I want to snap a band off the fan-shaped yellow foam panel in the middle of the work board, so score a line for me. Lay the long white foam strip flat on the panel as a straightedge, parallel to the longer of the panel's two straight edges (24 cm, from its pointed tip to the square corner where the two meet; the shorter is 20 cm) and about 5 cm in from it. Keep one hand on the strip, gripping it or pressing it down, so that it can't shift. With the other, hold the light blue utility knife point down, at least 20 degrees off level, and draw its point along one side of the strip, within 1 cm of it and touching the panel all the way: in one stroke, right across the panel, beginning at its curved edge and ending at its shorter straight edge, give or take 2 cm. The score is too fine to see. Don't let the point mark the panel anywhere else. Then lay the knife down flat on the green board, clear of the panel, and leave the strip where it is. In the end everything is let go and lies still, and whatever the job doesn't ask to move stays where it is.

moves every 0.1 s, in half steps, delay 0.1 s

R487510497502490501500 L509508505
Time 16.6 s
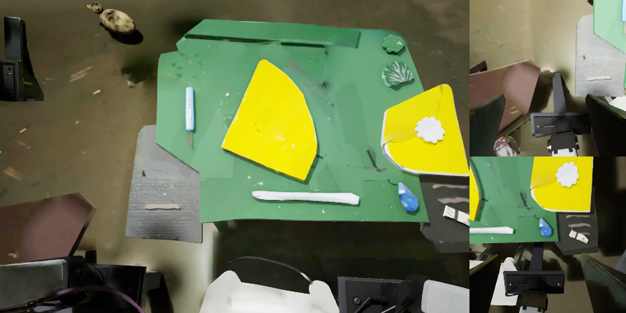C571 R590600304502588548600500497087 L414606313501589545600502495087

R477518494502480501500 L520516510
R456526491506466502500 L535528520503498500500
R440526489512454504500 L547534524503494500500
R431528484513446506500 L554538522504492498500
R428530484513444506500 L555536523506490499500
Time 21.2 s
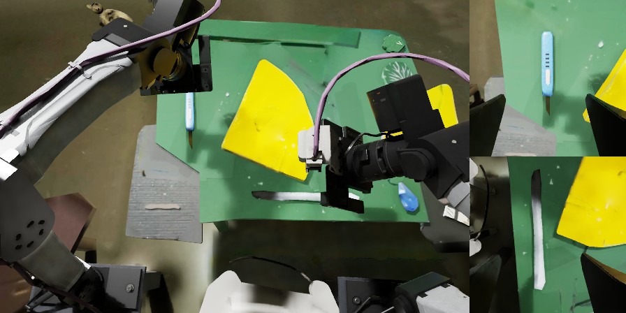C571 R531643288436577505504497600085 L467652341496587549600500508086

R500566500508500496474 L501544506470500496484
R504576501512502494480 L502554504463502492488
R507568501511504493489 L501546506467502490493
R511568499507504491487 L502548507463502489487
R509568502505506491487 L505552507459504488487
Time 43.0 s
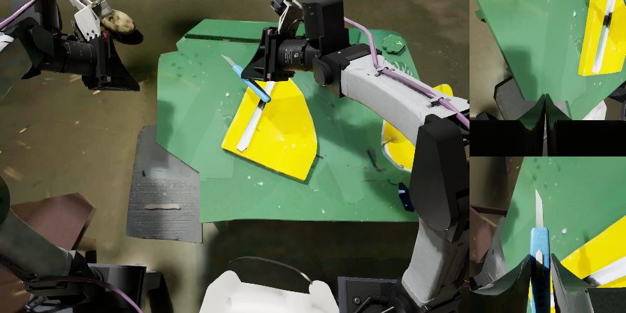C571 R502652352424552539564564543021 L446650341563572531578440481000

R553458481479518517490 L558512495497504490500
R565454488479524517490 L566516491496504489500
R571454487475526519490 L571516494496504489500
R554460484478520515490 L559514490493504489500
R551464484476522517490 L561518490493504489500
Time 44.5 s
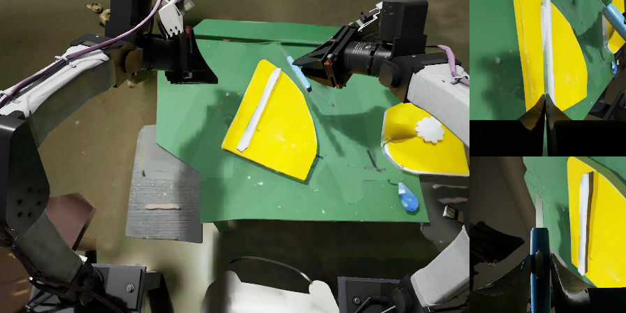C571 R531647350432554549542584466021 L489651346577557530564430469000

R507486495465542518490 L582532516495502493500
R505486497465542518490 L582532516497502495500
R504488495465542518490 L581536513497502495500
R502494494465542518490 L572552503491500498500
R498496493466540517490 L561564497488500503500
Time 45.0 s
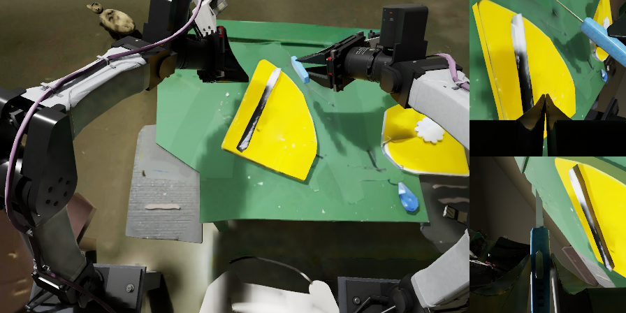C571 R533648350438558552521577439021 L505652347581552528559426466000

R495494491476530511490 L540560498488498506500
R495496491474530513490 L528558499491498505500
R495498491473532515490 L523556500492498504500
R495496491479526511490 L519548502495498503500
R493500489479526511490 L516552500493500505500
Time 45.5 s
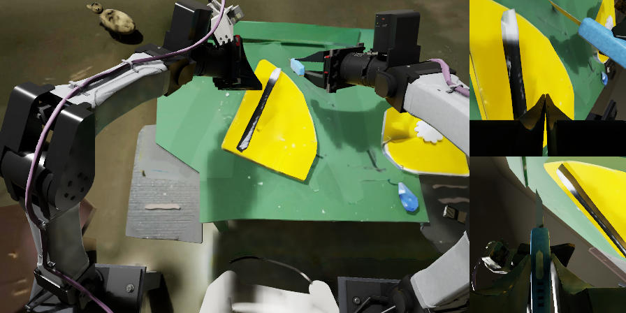C571 R533651350442562552502565424021 L511658346580554525560425470000

R493506492477528510490 L513552500493500505500
R492512491478526508490 L510554500493500505500
R492512491482520506490 L508554499493500505500
R495516491486516504490 L508550499493500505500
R495518491492512501490 L508550499493500505500
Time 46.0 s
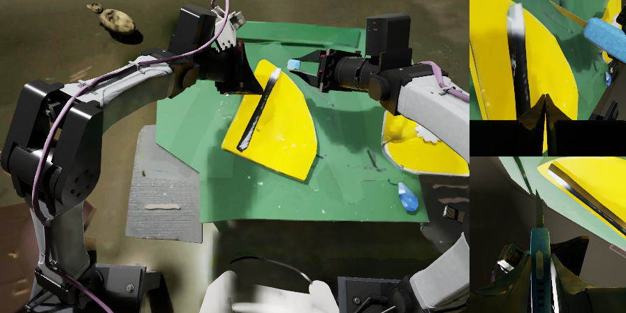C571 R531652349444565552488555418021 L512662345579556524561426473000

R493524492494508501490 L508552499493500505500
R491526493496506499490 L508552499493500505500
R495526491495504496490 L508546499495502503500
R496528489494504495490 L508540499
R499524489495502496490 L510536500
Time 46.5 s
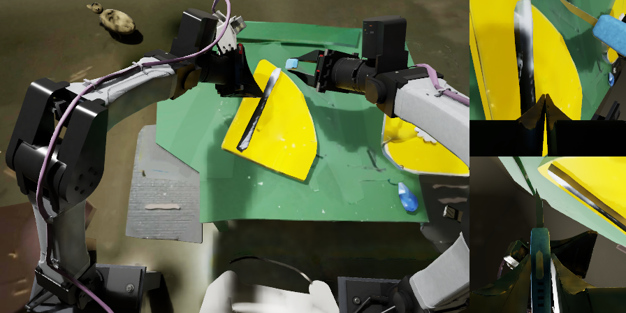C571 R530653350445564553484554418021 L512665345579557523562426474000

R499522489495502496490 L510532500
R497522488495502496490 L510532500
R497522488495502496490 L508534499
R497518490 L507530498
R498508496 L504516498
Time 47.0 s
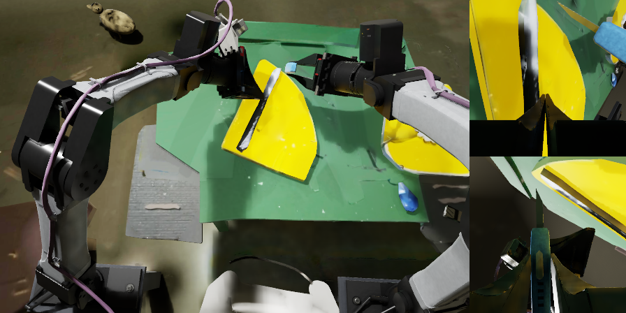C571 R530655348446566552485553417021 L512668345578558522562426475000

L503502500
L500498503
hold
hold
hold
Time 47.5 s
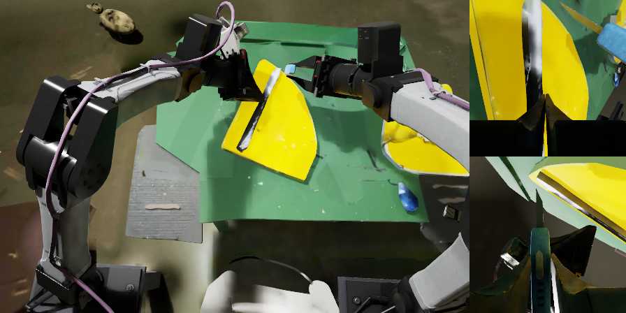C571 R530656348447567552484553416021 L513670345578559521562426475000

hold
R497504500 L500504500
R496510502500502503490 L500508500499500502500
R493518502 L500514497
R493524499497504500490 L498518496
R496520499 L498520496495500503500
R497510500 L497522495495500503500
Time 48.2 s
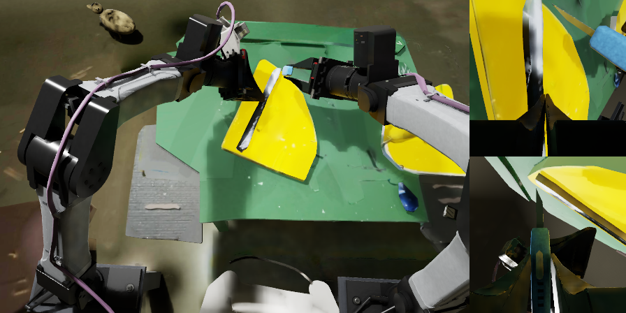C571 R529657349446565553483554417021 L513670345578558522562426475000

R500504503 L497524495495500503500
R502504501 L496526492493500505500
R502510501 L496528492493500505500
R502516501 L495532491493500505500
R502520501 L493532489493500505500
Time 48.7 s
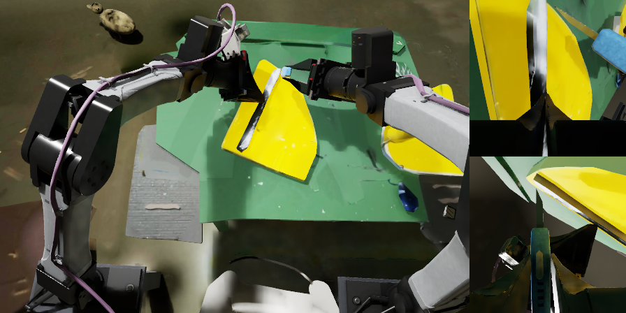C571 R528659348446565553483554417021 L513672345578559521562426475000

R501522498 L493530489492500504500
R501518498 L493530489492500504500
R501516498 L493530489493500505500
R502516501 L493530489493500505500
R502516501 L493530489493500505500
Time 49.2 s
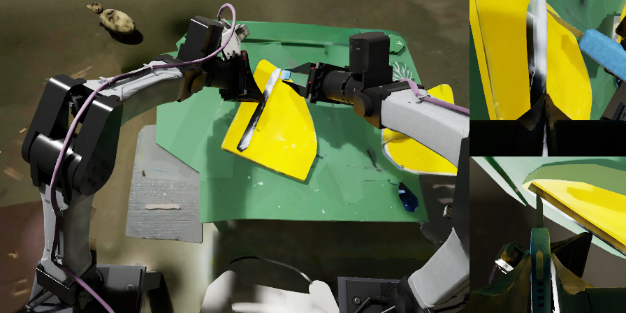C571 R528662348447566553483553417021 L513672345578559521562426475000

R501512498 L493530489493500505500
R501508498 L493530489493500505500
R501506498 L493528489493498505500
R501506498 L493528489493498505500
R501506498 L493528489493498505500
R501506498 L493526489493498505500
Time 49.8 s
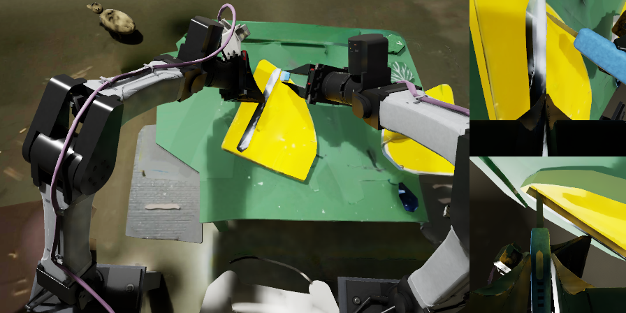C571 R528663349447565554483553417021 L513672345579558520562426475000

R501504498 L493526489493498505500
R501504498 L493526489493500505500
R501504498 L493526489493498505500
R501504498 L493526489493498505500
R501504498 L493526489493498505500
R501504498 L493526489493498505500
R500504500 L493526489493498505500
R495504496 L490536487492498507500
R491506493 L488544486490498510500
R481506485499496502490 L484552485490496513500
R472506478497494500490 L482560484489496514500
R469506468497492500490 L482560484489496514500
R468506460497490500490 L482560484489496514500
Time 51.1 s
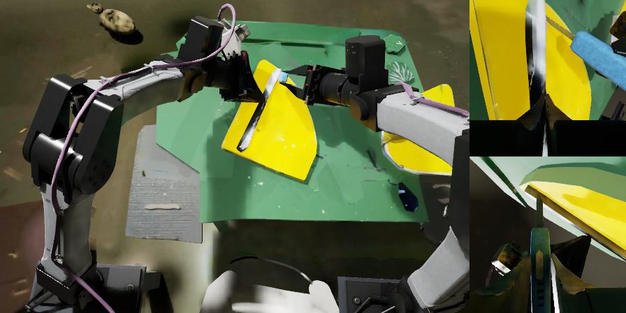C571 R527663348447565554483555418021 L513672345579558520562425475000

R465506447494488501490 L482560484489496514500
R463506438493484502490 L482558484490496513500
R459506432493482502490 L484558485490496513500
R459506429492480504490 L482560484489496514500
R456506427492478504490 L482560484489496514500
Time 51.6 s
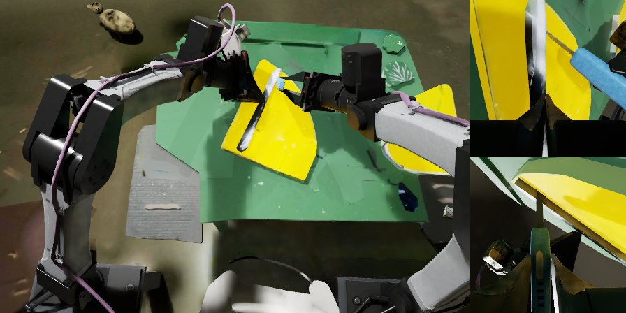C571 R526663344448565555484556419021 L513672345579558520561425475000

R455506424491476505490 L482560484489496514500
R455506424493476505490 L482560484489496514500
R455506421493476505490 L482558484489496514500
R455506421492474504490 L484558485492496514500
R455506421492474504490 L483558486492496514500
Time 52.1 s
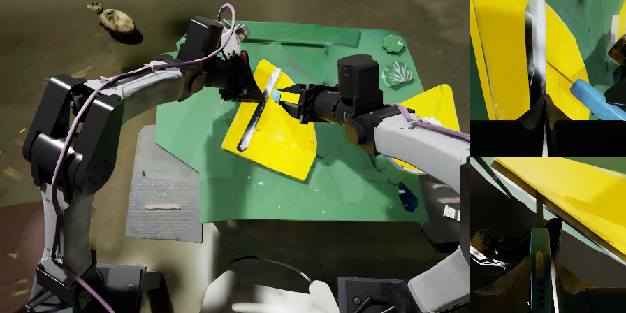C571 R523663337446565553487556418021 L513672345579558520561425475000

R453506420491472505490 L482560484489496514500
R453506417491472505490 L482560484489496514500
R453506417492472507490 L482560484490496515500
R452506416492472507490 L482560484490496515500
R453506414491470505490 L483558486492496514500
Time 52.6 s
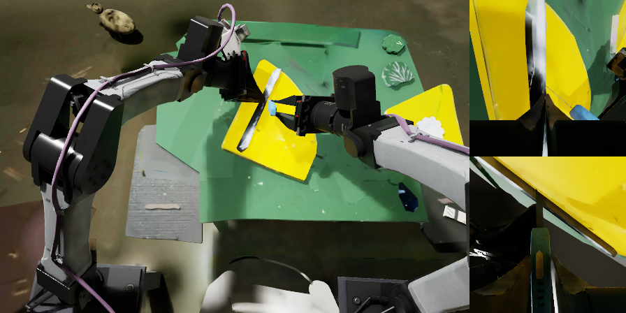C571 R521663331444565551491557418021 L513672345579558520561425475000

R454506413492470504490 L483558486492496514500
R456506414492470504490 L482560484490496515500
R457506413490472503490 L482560484490496515500
R458506414490472503490 L482560484490496515500
R461504413492472501490 L482560484490496515500
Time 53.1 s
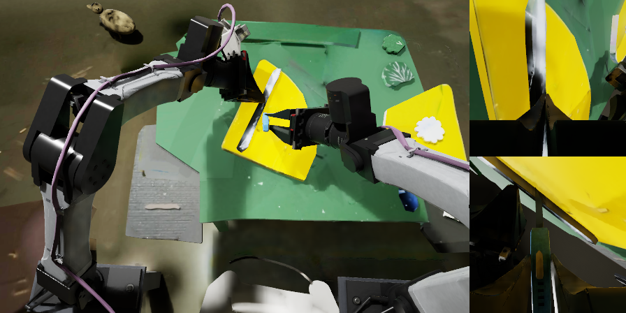C571 R517663323442566548497557418021 L513672345579558520561425475000

R461504413492472501490 L483558486492496514500
R464504416492474501490 L483558486492496514500
R465504419492474501490 L482560484490496515500
R465504419492474501490 L482560484490496515500
R466504420492476501490 L482560484490496515500
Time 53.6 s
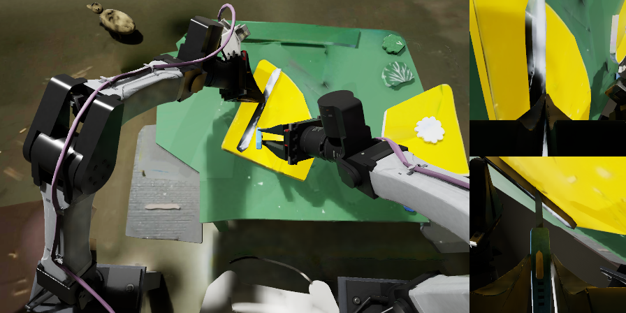C571 R514663315440567544503557418021 L513672345579558520561425475000

R467504418492476501490 L481558485490496515500
R469504420492476501490 L484558485492496514500
R469504422492476501490 L483558486492496514500
R471504424493478499490 L482560484490496515500
R471504424493478499490 L482560484490496515500
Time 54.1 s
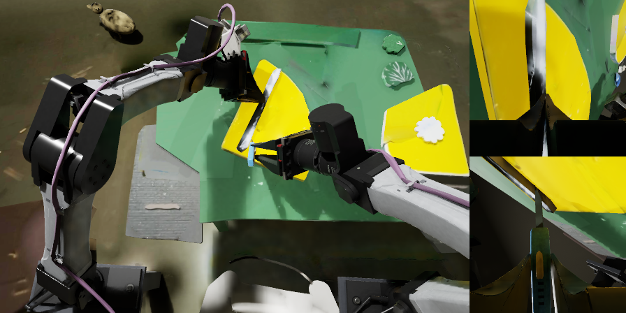C571 R510663307439568540510557418021 L513672345579558520561425475000

R471502424492478501490 L482560484490496515500
R473502425492478501490 L484558485490496515500
R480492428492480501490 L483558486492496514500
R491480434492484501490 L483558486492496514500
R510458449493490502490 L489542489493496509500
